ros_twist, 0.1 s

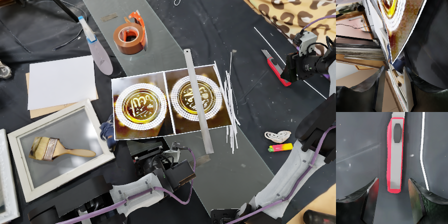R 504 -472 52, 57 25 -78, 39 -92 0, 49. L 237 116 54, 84 37 -39, -40 -5 -92, 29. Camera 77 2 762, 37 -1 -93, -3 -100 0

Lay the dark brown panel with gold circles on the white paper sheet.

right_twist: {linear: {x: -0.002, y: 0.000, z: 0.004}, angular: {x: 0.00, y: 0.00, z: 0.00}}
right_gripper: {position: 0.049}
left_twist: {linear: {x: 0.000, y: 0.000, z: 0.000}, angular: {x: 0.00, y: 0.00, z: 0.00}}
left_gripper: {position: 0.029}
